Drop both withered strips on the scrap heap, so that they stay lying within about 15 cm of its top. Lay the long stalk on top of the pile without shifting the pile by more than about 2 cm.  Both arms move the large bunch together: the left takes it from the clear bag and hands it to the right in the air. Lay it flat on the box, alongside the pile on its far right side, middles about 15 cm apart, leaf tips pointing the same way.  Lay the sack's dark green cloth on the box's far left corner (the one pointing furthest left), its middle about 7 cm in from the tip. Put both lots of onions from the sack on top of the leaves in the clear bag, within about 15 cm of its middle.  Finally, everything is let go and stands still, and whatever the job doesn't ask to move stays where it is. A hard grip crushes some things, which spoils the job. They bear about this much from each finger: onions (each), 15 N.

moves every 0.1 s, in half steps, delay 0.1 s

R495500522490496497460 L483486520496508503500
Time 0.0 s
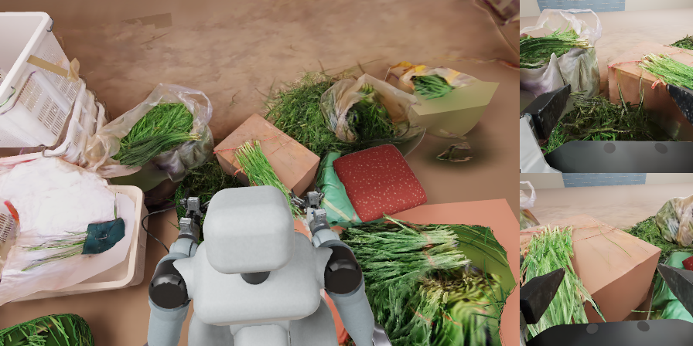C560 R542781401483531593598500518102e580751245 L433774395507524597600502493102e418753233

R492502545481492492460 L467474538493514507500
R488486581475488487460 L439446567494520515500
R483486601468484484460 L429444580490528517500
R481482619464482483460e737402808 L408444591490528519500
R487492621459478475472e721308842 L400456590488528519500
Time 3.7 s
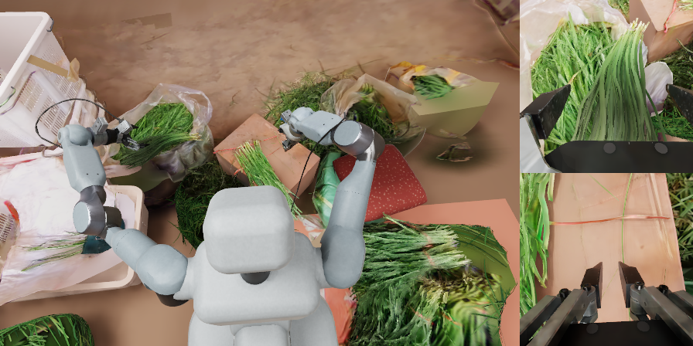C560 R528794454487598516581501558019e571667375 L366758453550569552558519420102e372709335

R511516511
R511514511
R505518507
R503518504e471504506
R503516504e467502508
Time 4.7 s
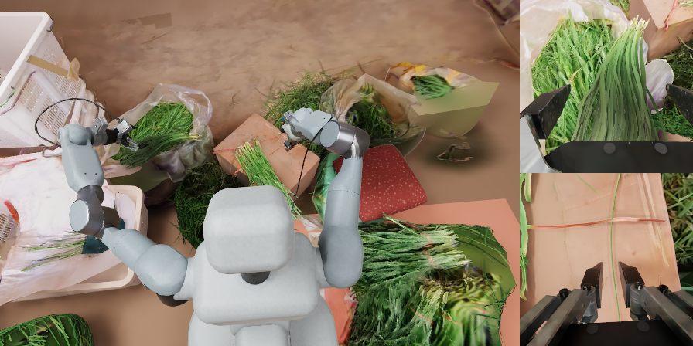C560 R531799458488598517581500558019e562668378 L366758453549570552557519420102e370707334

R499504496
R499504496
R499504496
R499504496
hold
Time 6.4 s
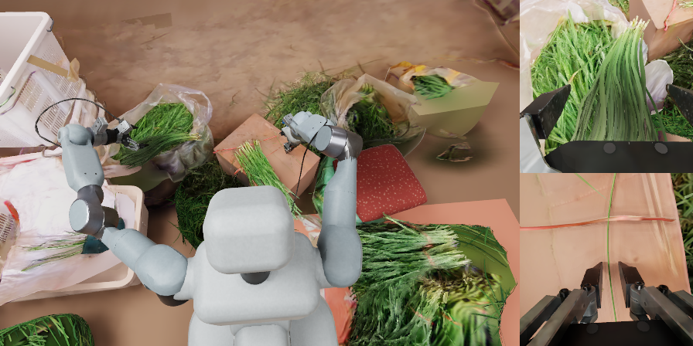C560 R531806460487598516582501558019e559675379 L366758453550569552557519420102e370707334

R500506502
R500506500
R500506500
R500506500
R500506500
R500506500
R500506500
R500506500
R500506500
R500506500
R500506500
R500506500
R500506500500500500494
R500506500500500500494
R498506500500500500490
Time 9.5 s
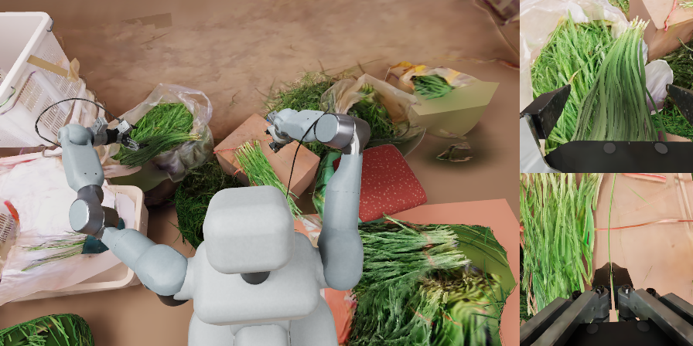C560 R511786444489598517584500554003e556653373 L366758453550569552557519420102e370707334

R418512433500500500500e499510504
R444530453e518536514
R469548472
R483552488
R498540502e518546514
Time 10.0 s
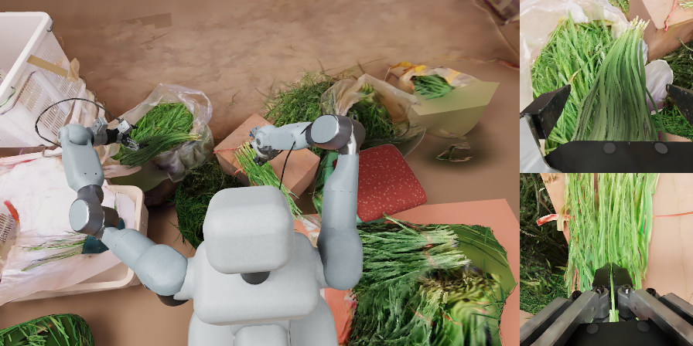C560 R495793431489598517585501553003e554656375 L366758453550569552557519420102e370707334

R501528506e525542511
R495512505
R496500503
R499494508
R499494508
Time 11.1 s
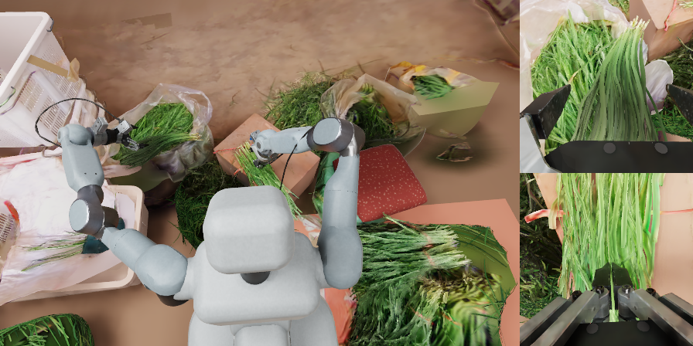C560 R496798431489598517585500553003e556662377 L366758453550569552557519420102e370707334

hold
hold
R500500500500500500517
R500500500500502500517
R500500500500502500512
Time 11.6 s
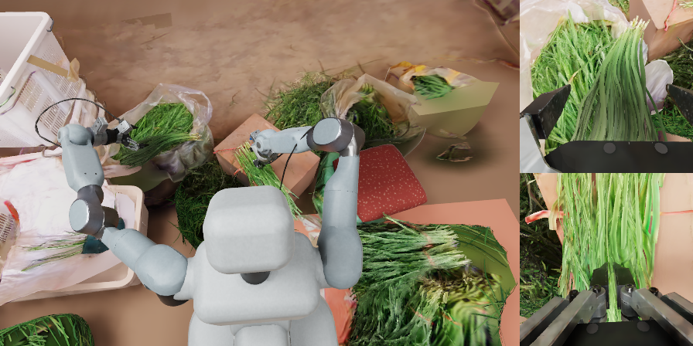C560 R495798431489598517585501553012e556662377 L366758453550569552557519420102e370707334

hold
hold
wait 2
R500474500
R502448500
R527436511
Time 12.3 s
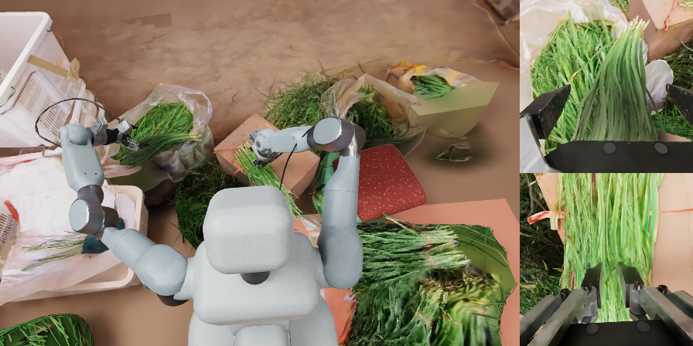C560 R495793432489598517585501552019e559660376 L366758453550569552557519420102e370707334

R554442517e553470479
R589468527e565484480
R605488533
R619500535500500500500
R620498539
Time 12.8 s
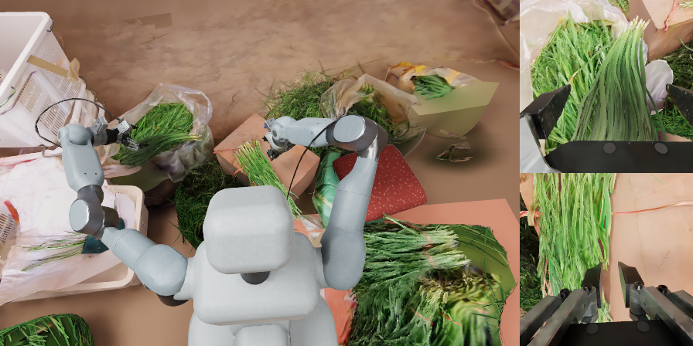C560 R514786438488598517584501554019e570655372 L366758453550569552557519420102e370707334

R618498539e530492486
R620498541e520492488
R625496546
R623498544
R604530535500502498500
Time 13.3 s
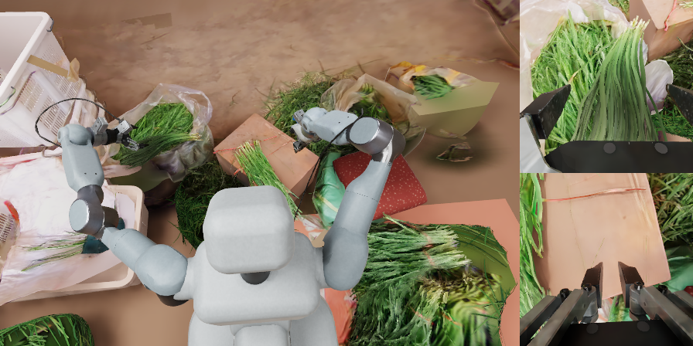C560 R542785448488598517584501554019e579656368 L366758453550569552557519420102e370707334

R589562527e492540519
R553574511e477540525
R530566504
R506538499
R504516497
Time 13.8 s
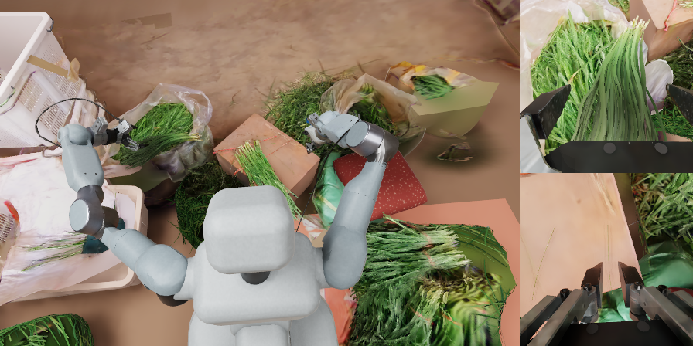C560 R556799452489598517584501554019e578664372 L366758453550569552557519420102e370707334

R504500502
hold
hold
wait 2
R498520502
R496540503498498500500
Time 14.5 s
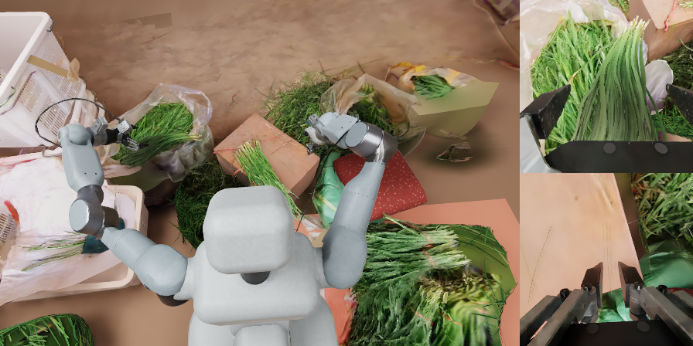C560 R557799453489598518585500553019e577666372 L366758453550569552557519420102e370707334

R496542501
R495532505
R495516505e472506511
R496510503e468498510
R502508502
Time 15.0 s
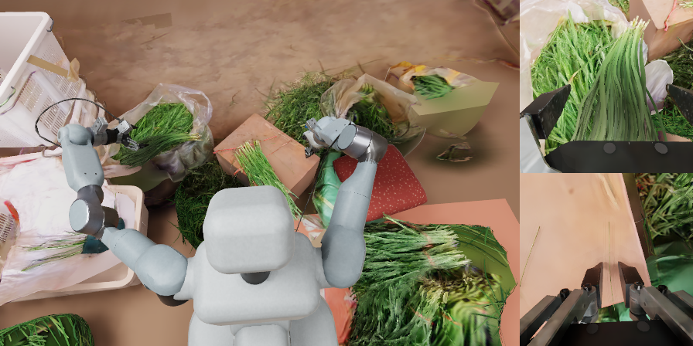C560 R556807453488598516584501554019e574670375 L366758453550569552557519420102e370707334

R502510502
R502510500500500500494
R500510498500500500494
R500510498500498500491
R497508496500498500492
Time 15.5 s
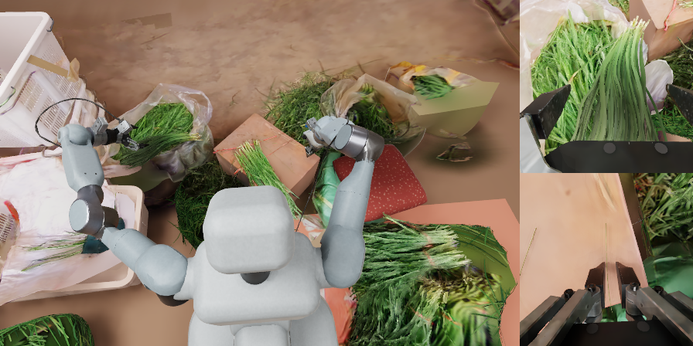C560 R556807454489598517584500554012e572670376 L366758453550569552557519420102e370707334

R497508494500500500494
R499508494
R501506494e492500503
R501506494e492500503
R501506494
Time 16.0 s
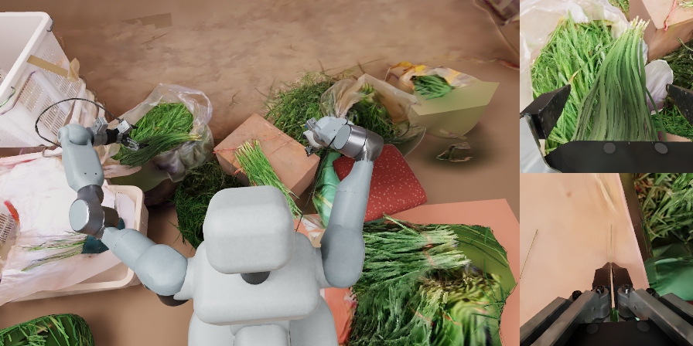C560 R556807454488598517584501554003e572670376 L366758453550569552557519420102e370707334

R501486494
R499464494
R489440495
R478428495
R475436493
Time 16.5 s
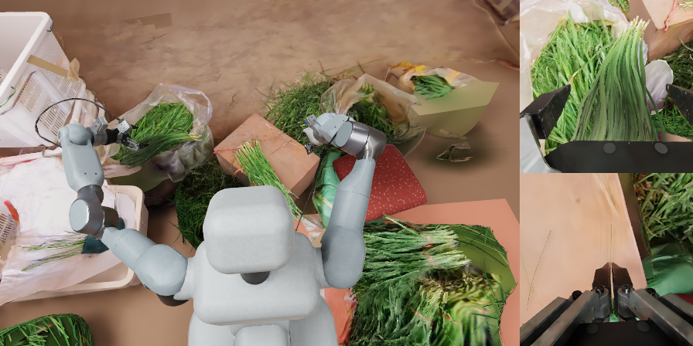C560 R555799453489598517584500554003e571664374 L366758453550569552557519420102e370707334

R473446491e477452489
R481472492e478470495
R495490495
R502500496
hold
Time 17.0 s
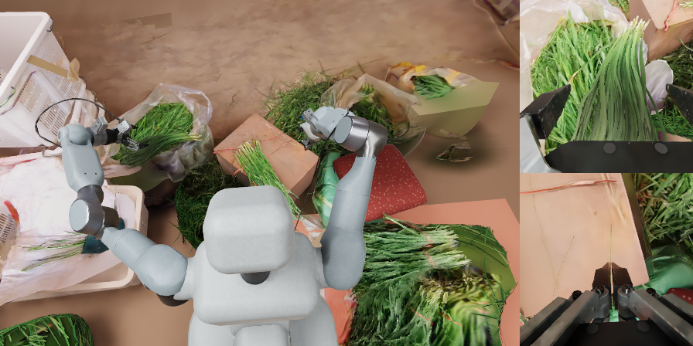C560 R551790452489598517584500554003e568655372 L366758453550569552557519420102e370707334

hold
R473494491500498502500
R443488485502494502500
R402480477505490505500
R381476471505490507500
R372476464505488507500
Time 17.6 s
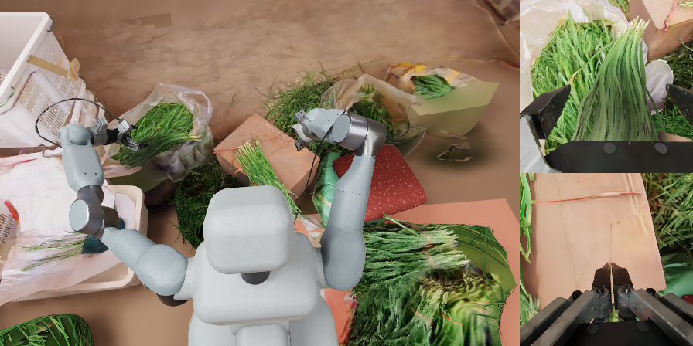C560 R538788449486597519582501557003e566652371 L366758453550569552557519420102e370707334

R372474464505488507500
R370474461505488507500e489484495
R369474465507488507500e494492497
R368478463505488509500
R368480463505488507500
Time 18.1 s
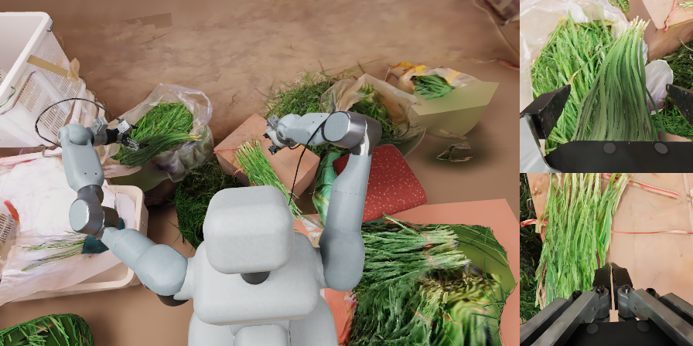C560 R506782441479595523576501565003e560648370 L366758453550569552557519420102e370707334

R370492461507488507500e480516512
R370502459507488507500e490534519
R371520451503488508500
R371526451503488508500
R377530452505490507500e470562528
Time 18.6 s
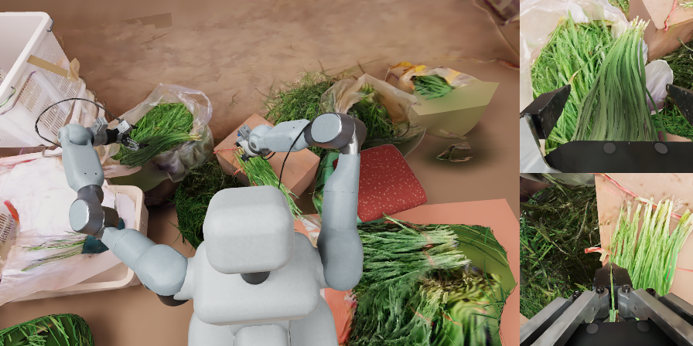C560 R474782432471592526569501572003e552652373 L366758453550569552557519420102e370707334

R377530454505490507500e478580529
R375538452503490508500
R378544458505490507500
R407566468505492507500e471608521
R430584477505496507500e493632521
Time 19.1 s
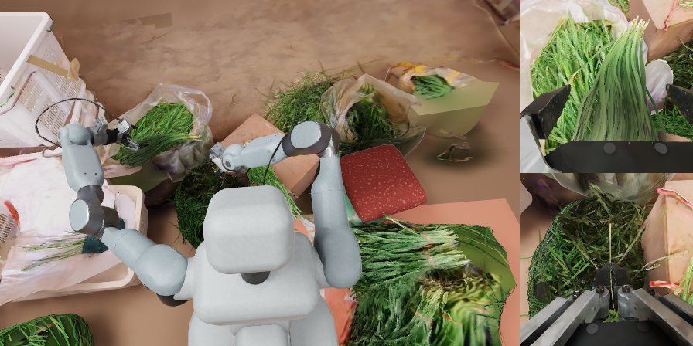C560 R444791421464589528562500579003e541669379 L366758453550569552557519420102e370707334

R460606479501502508500
R468606484501500506500
R483612490501500504500e501628492
R483612492501502504500e506636485
R487596488499504504500
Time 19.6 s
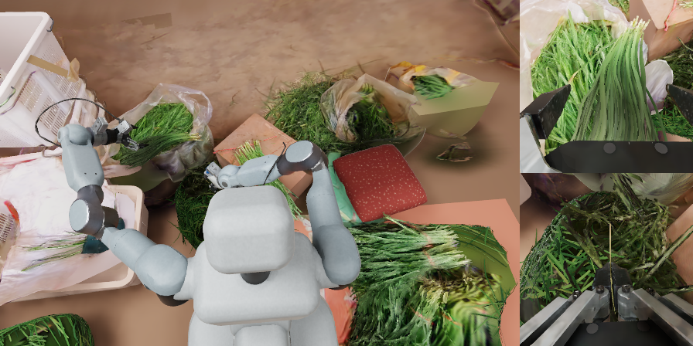C560 R435817417459586531560499580003e539698380 L366758453550569552557519420102e370707334

R491576495
R492538501499502504517
R498514500500504502517
R499498506502502500513
hold
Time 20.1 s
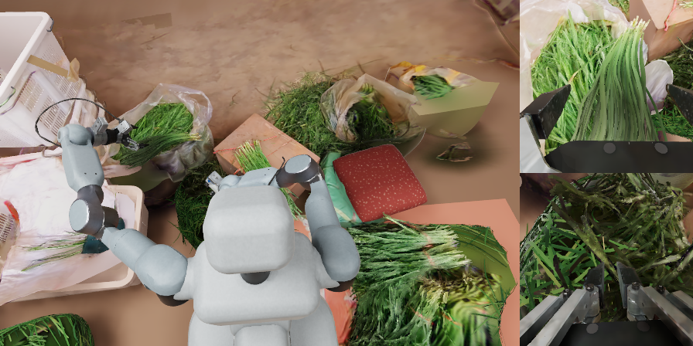C560 R433830416459585532561500579017e539714377 L366758453550569552557519420102e370707334

hold
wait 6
R504470502
R509442505498500498500
R510400513496500498500e545460514
R512376514496500498500e551450512
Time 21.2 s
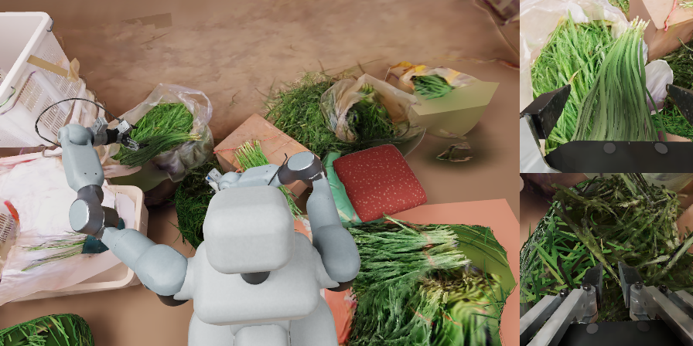C560 R435823416460587531561500579019e542710378 L366758453550569552557519420102e370707334

R516366514496500499500
R521366513498500498500
R549384524497508496500
R573400529495512495500
R600430539495518495500
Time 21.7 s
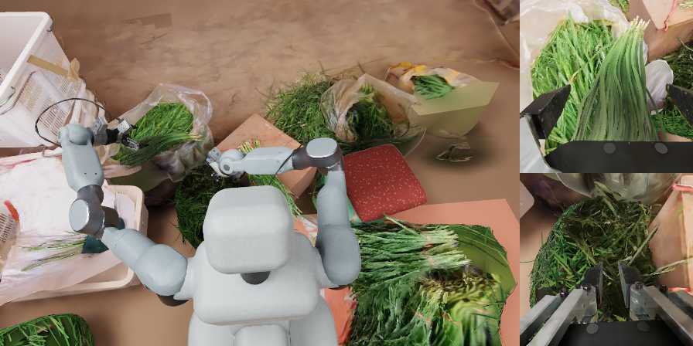C560 R444793421465589528565502576019e554694380 L366758453550569552557519420102e370707334

R610452540495522495500e568434488
R618466539495522495500e564434486
R621466544495522495500
R624472540493524495500
R622476538493524495500
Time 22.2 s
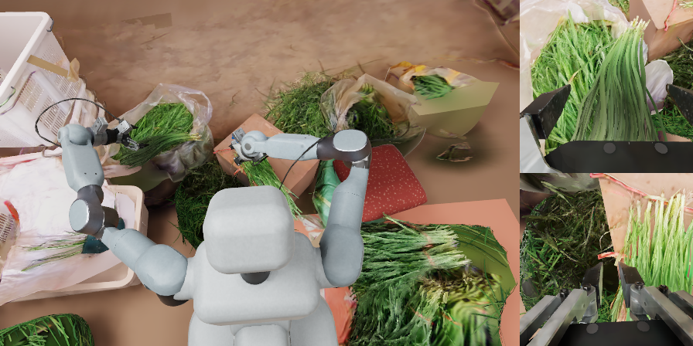C560 R474782431474593528579504561019e572681377 L366758453550569552557519420102e370707334

R623486528495524495500e556458473
R628496520495524493500e554456471
R632506511493524493500
R632514505493524495500
R631520498493524495500
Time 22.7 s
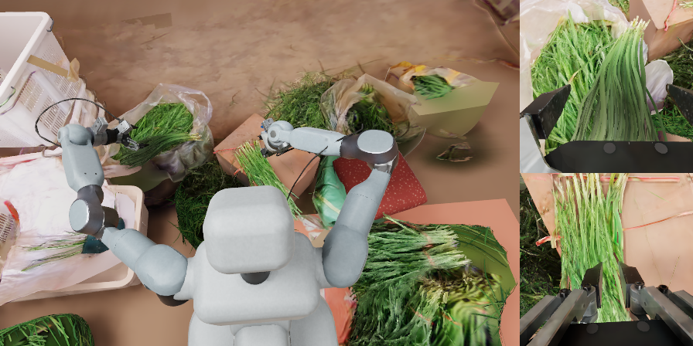C560 R506781437484595526591503541019e587674370 L366758453550569552557519420102e370707334

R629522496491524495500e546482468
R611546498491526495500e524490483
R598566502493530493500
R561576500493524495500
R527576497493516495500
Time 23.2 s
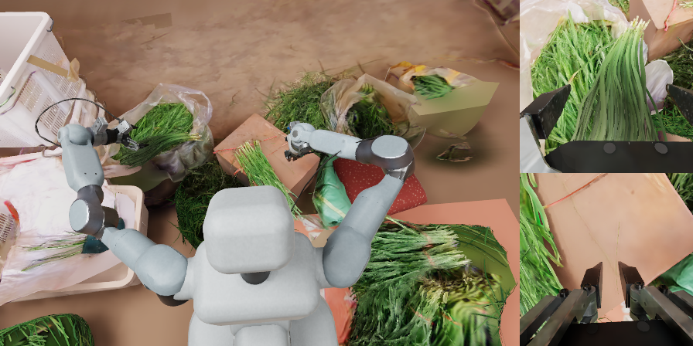C560 R535794437495598521598502517019e595675365 L366758453550569552557519420102e370707334

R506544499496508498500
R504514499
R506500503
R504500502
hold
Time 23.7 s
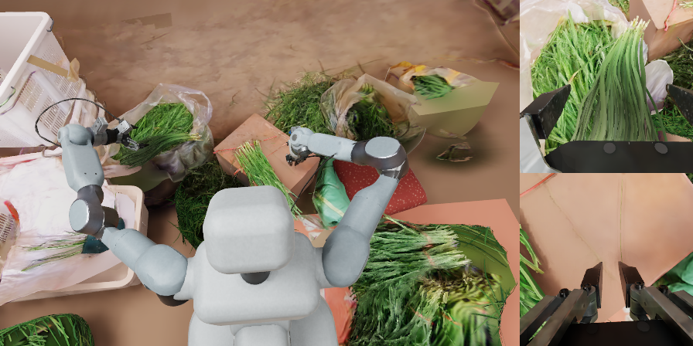C560 R535800437496598519599501514019e593679367 L366758453550569552557519420102e370707334

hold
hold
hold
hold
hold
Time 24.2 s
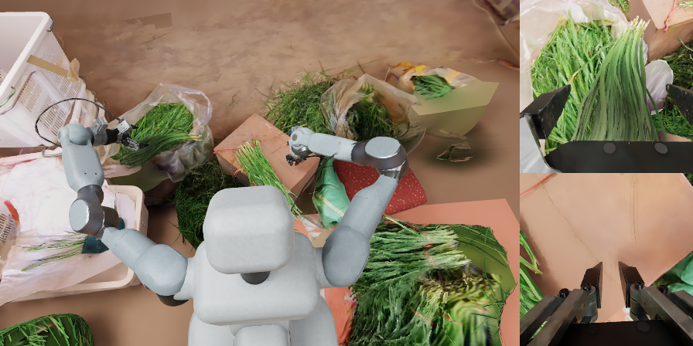C560 R536800437497598520599501514019e593679367 L366758453550569552557519420102e370707334

R509500527
R515502554502504500500
R523506575502508498500
R524506582500506500500
R522508579502506500500
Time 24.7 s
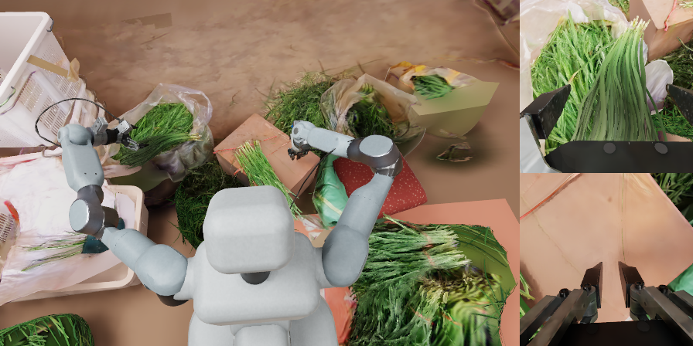C560 R538801447497598520599501512019e589681370 L366758453550569552557519420102e370707334

R525512574502508498500e446506527
R513526544e451504524
R513530524
R507524507
R500518500
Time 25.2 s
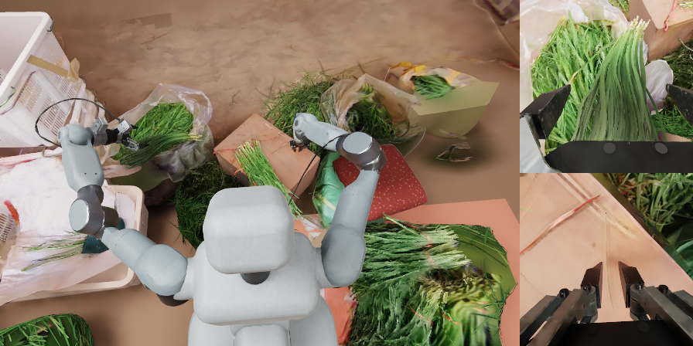C560 R542805460498598521600501508019e579683375 L366758453550569552557519420102e370707334

R498510502
R500510502e483492506
R498508500500500500494e483490506
R498508498500498498494
R496508498500498500490
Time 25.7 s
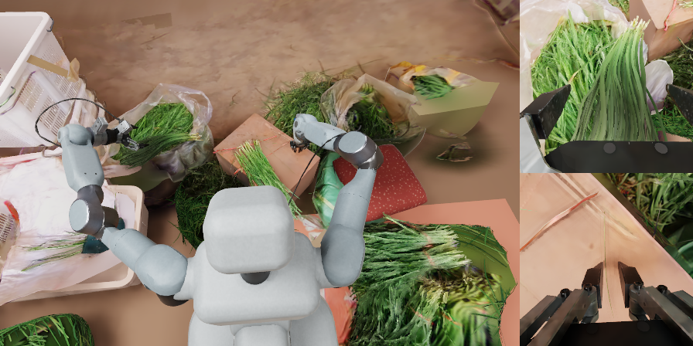C560 R542807461498598521600500508017e577683376 L366758453550569552557519420102e370707334

R495506495500500500491
R497506494500500500493
R497506494
R499504494
R499504496
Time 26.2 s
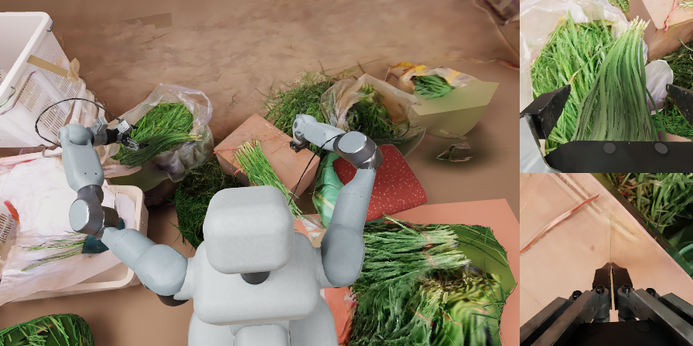C560 R542807461498598522600500508003e577683376 L366758453550569552557519420102e370707334

R499504496
R499482496
R499460496
R488436498
R479420503
R470426500
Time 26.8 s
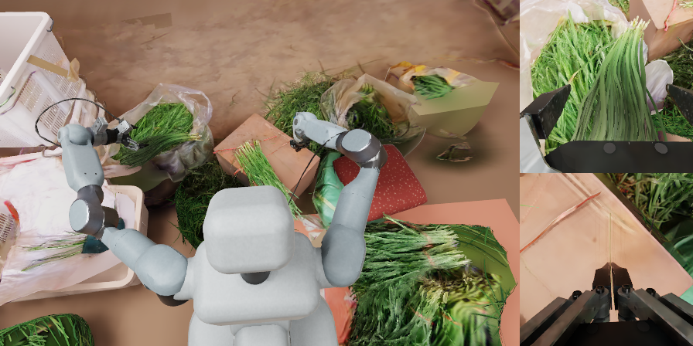C560 R541800458498598520600500508003e579679375 L366758453550569552557519420102e370707334

R470436498
R484462502
R493480507
R499490508
R499490508
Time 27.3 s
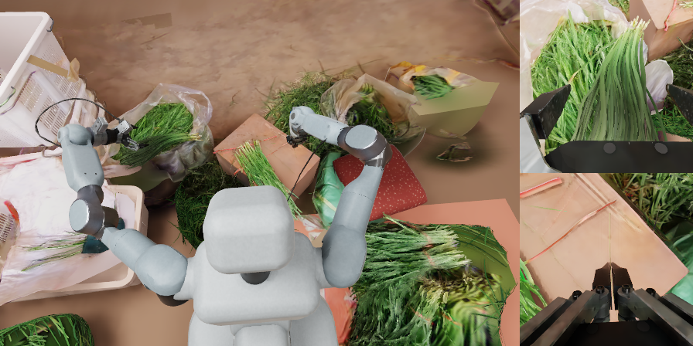C560 R537791457498598520600500508003e579673373 L366758453550569552557519420102e370707334

R499490508
R499490508
R499492508
R499494506
R499496504
R501498504
R502498502
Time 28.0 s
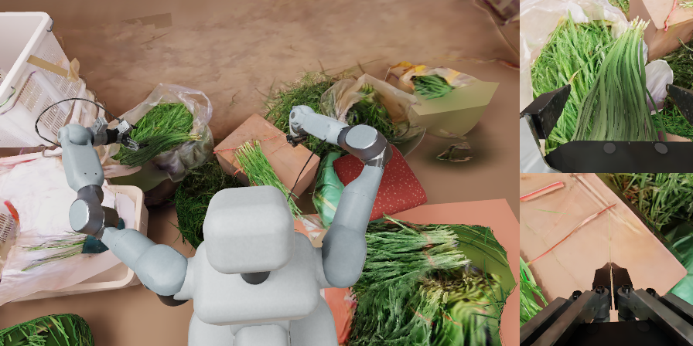C560 R537790457498598521600500508003e579672373 L366758453550569552557519420102e370707334

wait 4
R473494489502494500500
R446486477504486502500
R407478456503478504500
R386474445505474505500
R375472440507470505500
